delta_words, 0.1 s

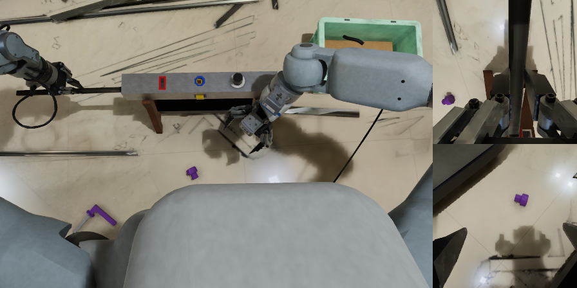R 58 933 160, -46 78 -42, -73 -7 68, 96. L -399 963 317, 26 97 1, -2 0 100, 14. Camera 1196, 0 99 16, 100 0 0

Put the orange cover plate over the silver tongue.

R right 53 down 21 near 29 tipaway 1 ccw 7 tipright 1 open 1 L right 1 away 1 tipaway 0 close 14
